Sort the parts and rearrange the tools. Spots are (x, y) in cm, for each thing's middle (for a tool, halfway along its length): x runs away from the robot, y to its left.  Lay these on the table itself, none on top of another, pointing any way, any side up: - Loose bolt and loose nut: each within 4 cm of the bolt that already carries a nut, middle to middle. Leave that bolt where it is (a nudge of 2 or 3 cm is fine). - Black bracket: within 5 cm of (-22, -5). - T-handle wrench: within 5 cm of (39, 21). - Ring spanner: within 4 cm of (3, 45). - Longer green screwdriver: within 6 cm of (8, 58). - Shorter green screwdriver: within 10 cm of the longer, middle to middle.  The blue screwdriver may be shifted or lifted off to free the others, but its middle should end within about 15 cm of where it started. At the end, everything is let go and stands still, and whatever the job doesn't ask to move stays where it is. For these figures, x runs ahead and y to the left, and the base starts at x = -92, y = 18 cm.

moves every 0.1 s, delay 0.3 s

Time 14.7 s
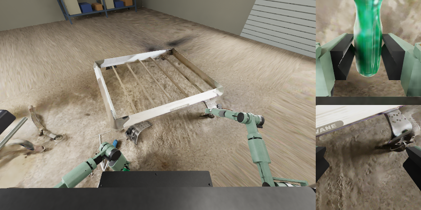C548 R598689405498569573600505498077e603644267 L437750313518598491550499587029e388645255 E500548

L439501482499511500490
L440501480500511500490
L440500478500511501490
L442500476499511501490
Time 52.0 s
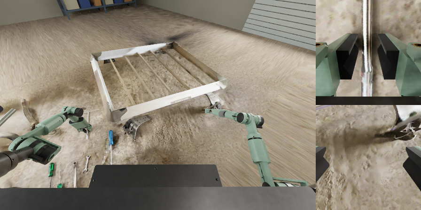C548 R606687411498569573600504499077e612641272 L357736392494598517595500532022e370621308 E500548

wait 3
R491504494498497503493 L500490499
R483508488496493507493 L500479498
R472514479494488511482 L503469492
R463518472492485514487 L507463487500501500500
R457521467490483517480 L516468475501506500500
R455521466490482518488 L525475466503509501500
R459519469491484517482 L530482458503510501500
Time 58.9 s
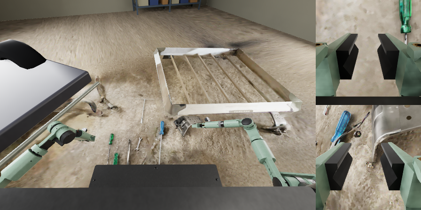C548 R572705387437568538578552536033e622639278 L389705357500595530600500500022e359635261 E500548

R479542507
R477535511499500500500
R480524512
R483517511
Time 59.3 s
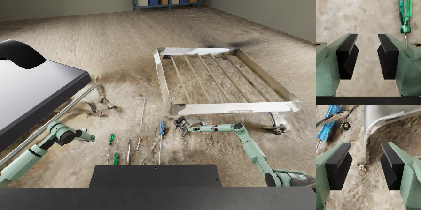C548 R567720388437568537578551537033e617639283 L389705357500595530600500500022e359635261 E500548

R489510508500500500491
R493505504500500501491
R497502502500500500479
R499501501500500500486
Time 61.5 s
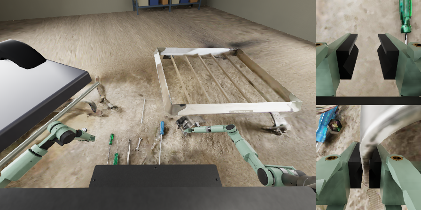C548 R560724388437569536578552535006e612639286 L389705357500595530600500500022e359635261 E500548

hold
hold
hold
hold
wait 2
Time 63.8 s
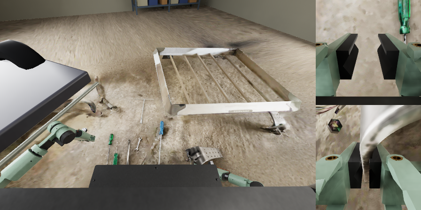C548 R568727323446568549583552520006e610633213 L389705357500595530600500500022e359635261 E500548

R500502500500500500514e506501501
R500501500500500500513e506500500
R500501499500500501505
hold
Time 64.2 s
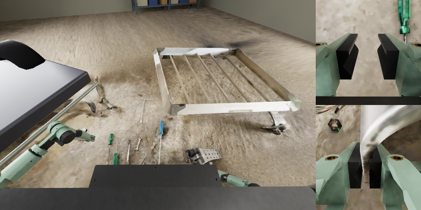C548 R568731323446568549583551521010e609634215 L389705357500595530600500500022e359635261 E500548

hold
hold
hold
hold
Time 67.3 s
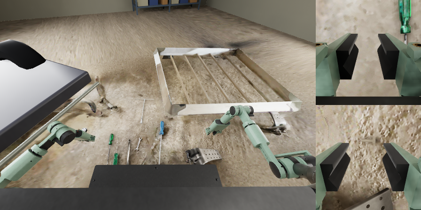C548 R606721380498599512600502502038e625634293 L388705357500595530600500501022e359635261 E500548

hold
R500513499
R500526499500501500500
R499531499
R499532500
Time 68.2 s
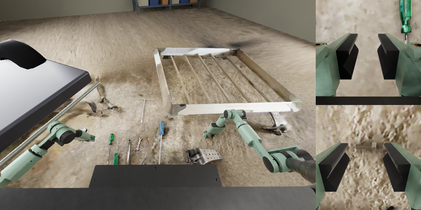C548 R606736380500600510600500500039e620633298 L389705357500595530600500500022e359635261 E500548

R500501501500500500473
R500500500500500500484
R500500500500500500489
R500501500500500500490
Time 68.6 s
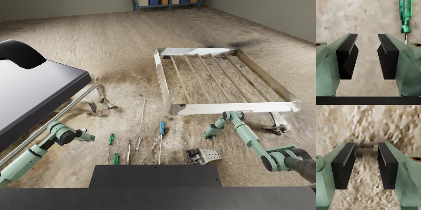C548 R606738381500599510600500500024e619633298 L389705357500595530600500500022e359635261 E500548

R500501500500500500490
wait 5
R499492500
R500484500
R500479500
R500478500
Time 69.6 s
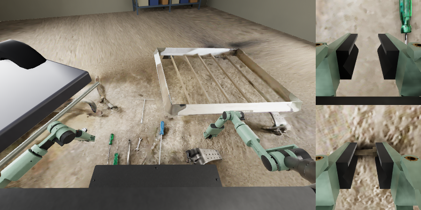C548 R606738381500599510600500500020e619633298 L389705357500595530600500500022e359635261 E500548

R500487500
R501497500
hold
hold
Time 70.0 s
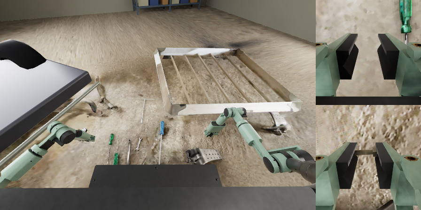C548 R605730381500599511600500501020e621634297 L389706357500595530600500500022e359635261 E500548

hold
R489500499500498500490
R479500498501497500490
R463501495501495501490
R452501494501494501490
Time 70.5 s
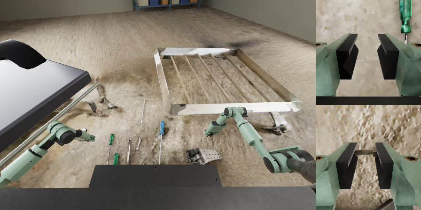C548 R605729381500599511600500501020e620634297 L389706357500595530600500500022e359635261 E500548

R444500493501493501490
R441500494501492501490
R440500493501492501490
R441499494502493501490
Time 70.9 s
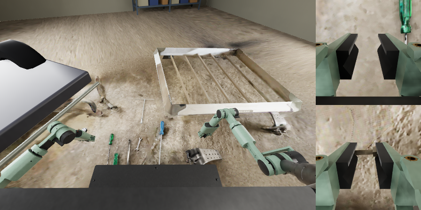C548 R589730378498599512600501509020e614635295 L389706357500595530600500500022e359635261 E500548

R451502495502494501490
R461505496501494500490
R477511498500497500490
R490515502
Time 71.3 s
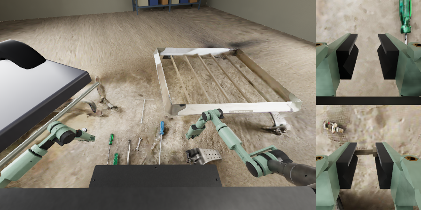C548 R565730375496599513598502519020e602636295 L389705357500595530600500500022e359635261 E500548

R497515501
R498513501
R499508500500500500514
R499502500500499500513
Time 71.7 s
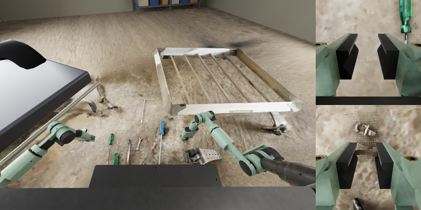C548 R557735374495599513597502523020e596636296 L389705357500595530600500500022e359635261 E500548

R500500500500500500511
hold
hold
hold
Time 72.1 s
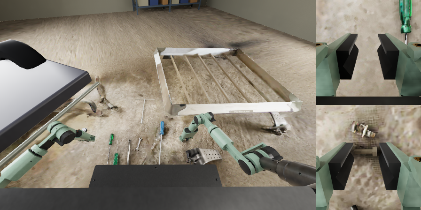C548 R557737375495599513597502523030e596635297 L389705357500595530600500500022e359635261 E500548

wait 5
R501488500
R501476499
R509469499
R517466498
R535478501500501500500
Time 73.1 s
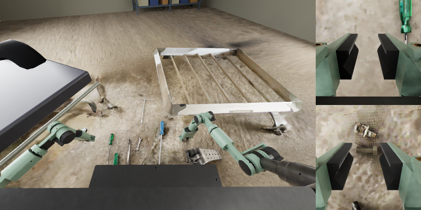C548 R556733375495599514597501523031e597636296 L389706357500595530600500500022e359635261 E500548

R550491504499502499500
R561498505499504499500
R564499507499504500500
R566501506499503499500
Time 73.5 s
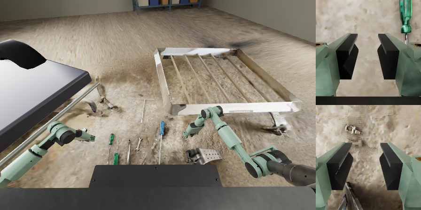C548 R566722375495599514598502522031e604637294 L389705357500595530600500500022e359635261 E500548

R565500507499503499500
R565501506499503499500
R565500506499503500500
R565500506499504500500
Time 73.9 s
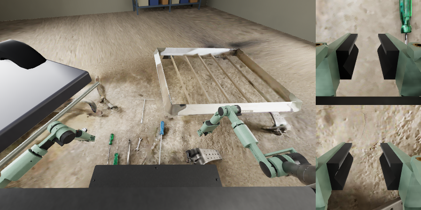C548 R593722378497599512598501518031e618635294 L389705357500595530600500500022e359635261 E500548

R566500506499504499500
R559500506500503499500
R553500506500503500500
R538500504
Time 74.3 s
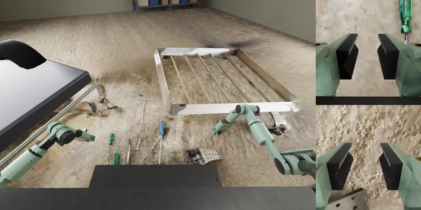C548 R620722381498599510599501513031e631632295 L389705357500595530600500500022e359635261 E500548

R525499503
R511499502
R503500500
hold
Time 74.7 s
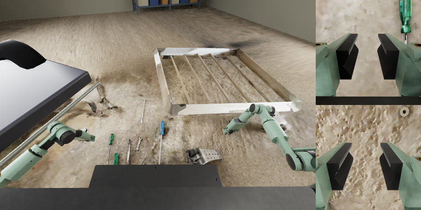C548 R640722382499600510600500510031e640628297 L389705357500595530600500500022e359635261 E500548

hold
R508505509502500500500
R516509518504501500500
R524513527507501500500
R528516532509500500500
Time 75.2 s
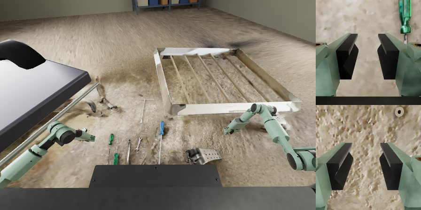C548 R641723383498599510600501510031e641627298 L389705357500595530600500500022e359635261 E500548

R521519523506501500500
R511522515503501500500
R504520507
R500515504
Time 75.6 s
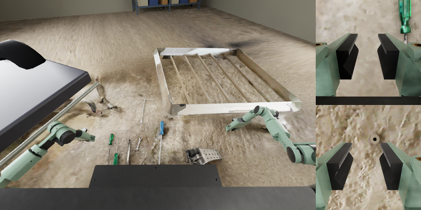C548 R651729394499598520600499509031e641624303 L389705357500595530600500500022e359635261 E500548

R499509502500500500487
R499505501500500500487
R500502500500500500477
R500501500500500500489
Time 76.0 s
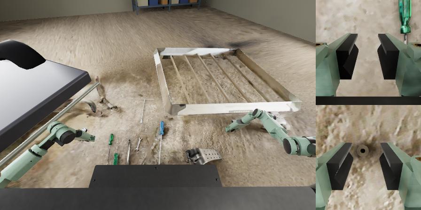C548 R654737396499598522600499509030e639620310 L389705357500595530600500500022e359635261 E500548

R500500500500500500495
hold
hold
hold
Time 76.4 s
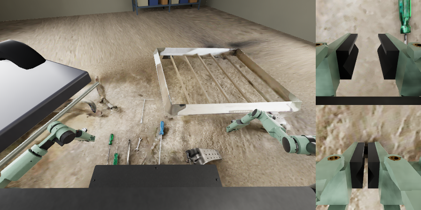C548 R654737396499598522600499509004e639620311 L389705357500595530600500500022e359635261 E500548

R500500500500500500496
hold
hold
hold
hold
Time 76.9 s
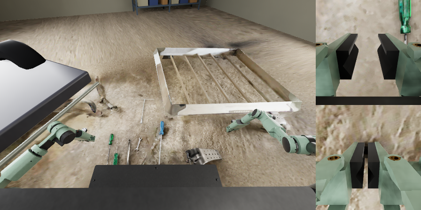C548 R654737397499598522600499509004e639620310 L389705357500595530600500500022e359635261 E500548

R500492501
R500485500
R501480500
R501479499
R501487499
R501497498
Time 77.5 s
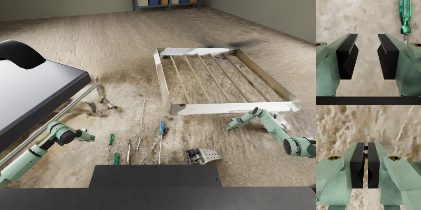C548 R652733398498597522600500509003e640621308 L389705357500595530600500500022e359635261 E500548

hold
hold
hold
R490500499500501500496
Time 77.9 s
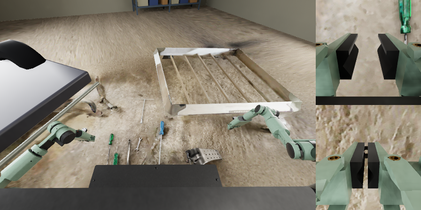C548 R652728397498597522600500509003e641622305 L389705357500595530600500500022e359635261 E500548

R479501498500502501496
R463502496499503501496
R453501495499504501496
R444501494499503501496
R441501493499504501496
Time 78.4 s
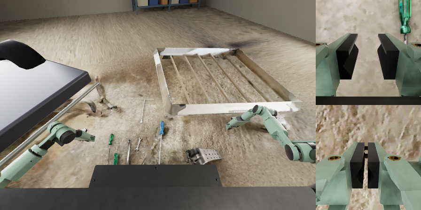C548 R647728397499598522600500506003e639624304 L389705357500595530600500500022e359635261 E500548

R439501493499504501496
R439501493499504501496
R439501493499504502496
R439500493499504502496
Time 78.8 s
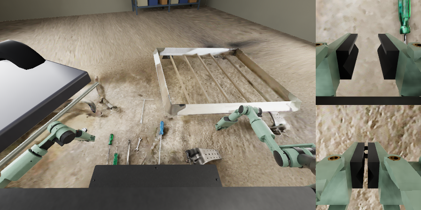C548 R624728394498598521600502499003e629630301 L389705357500595530600500500022e359635261 E500548

R439500494499505501496
R438500494499504501496
R438500494499504501496
R439500494499505501496
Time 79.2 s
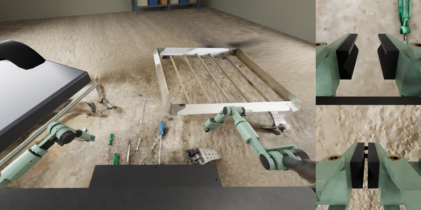C548 R599729391498598519599504491003e616633299 L389705357500595530600500500022e359635261 E500548

R442499495499504502496
R445499495499503502496
R457503497499503501496
R468506498499502500496
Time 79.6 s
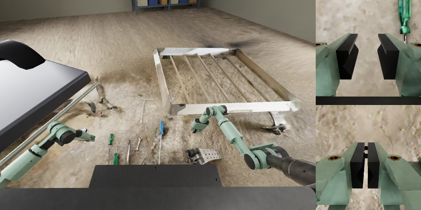C548 R574729388498598518598505483003e601633301 L389705357500595530600500500022e359635261 E500548

R482512500
R492517502
R497517501
R499513500
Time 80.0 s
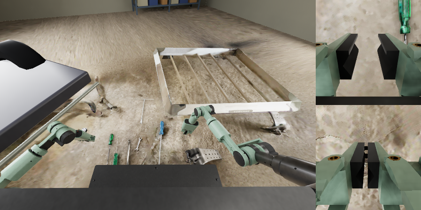C548 R558731386497599516598506479003e591631303 L389705357500595530600500500022e359635261 E500548

R500506501500500501515
R500502501500500500515
R500500500500500500513
R499500500500500500505
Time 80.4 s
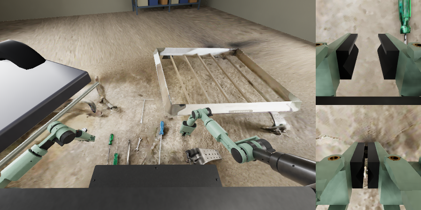C548 R557737387498599516598506479004e589629305 L389705357500595530600500500022e359635261 E500548

hold
hold
hold
hold
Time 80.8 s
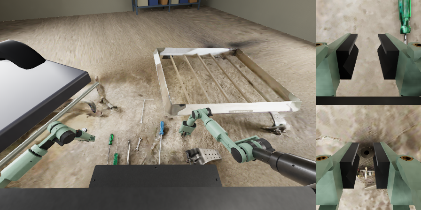C548 R557737387497599516598506479016e589629305 L389705357500595530600500500022e359635261 E500548

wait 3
R501491499
R501481499
R501469494
R501462488
R501472486503489499514
R501483487506477498514
R502489485507475498522
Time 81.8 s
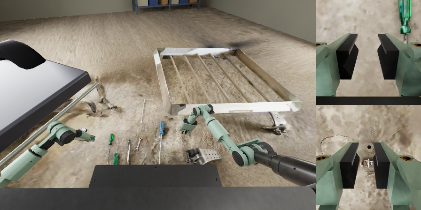C548 R556726386497599516597507479016e591632301 L389705357500595530600500500022e359635261 E500548

R502489485507475498515
R502492484506478498519
R502494486505481498512
R501496490503487499512
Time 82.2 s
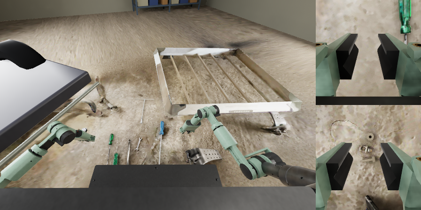C548 R556718380493597524599504511035e597637292 L389705357500595530600500500022e359635261 E500548

R501497493502491499507
R501498497501495499505
hold
hold
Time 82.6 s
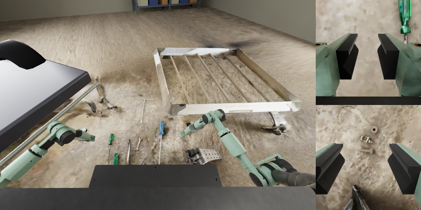C548 R557715375489595528594501535051e605640285 L389705357500595530600500500022e359635261 E500548

hold
hold
hold
hold
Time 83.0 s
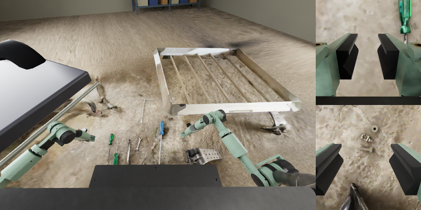C548 R557715375489595528593500537052e606640285 L389705357500595530600500500022e359635261 E500548

hold
hold
hold
hold
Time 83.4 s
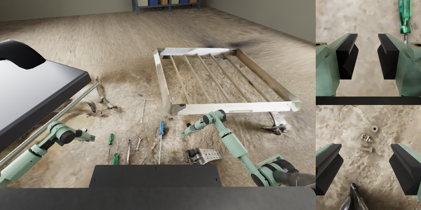C548 R557715375489595528593500537052e606640285 L389705357500595530600500500022e359635261 E500548

hold
hold
hold
hold
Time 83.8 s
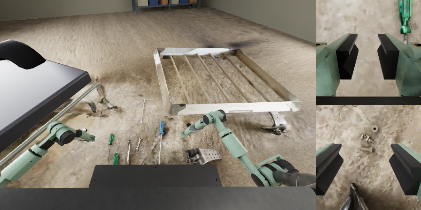C548 R557715375489595528593500537052e606640285 L389705357500595530600500500022e359635261 E500548

done
